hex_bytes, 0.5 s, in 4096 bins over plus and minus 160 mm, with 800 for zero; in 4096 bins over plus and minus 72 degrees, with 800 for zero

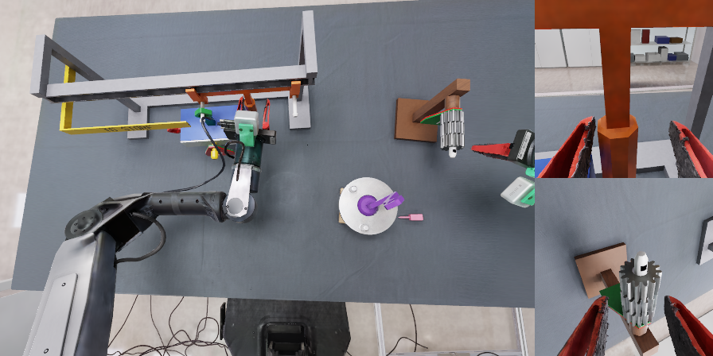R 390 495 126, -36 88 30, -89 -42 17, 35. L -64 522 244, 11 6 99, 99 3 -12, 50. Camera 717, -7 99 15, 100 7 0

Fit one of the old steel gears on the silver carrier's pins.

78D8118487E58037E0A048008008008008008007C3
